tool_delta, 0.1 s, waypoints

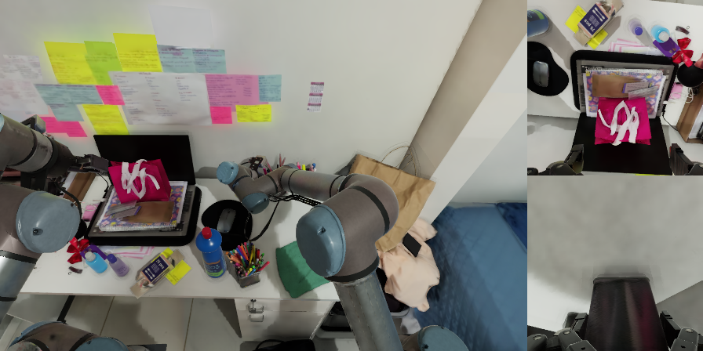R 56 888 727, 53 74 42, -62 0 78, 77. L -426 514 458, -3 87 50, -100 1 -8, 88. Camera 947, 2 75 66, 100 -2 0

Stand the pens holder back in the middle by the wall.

R500501504501500501460 L500500500500500500501
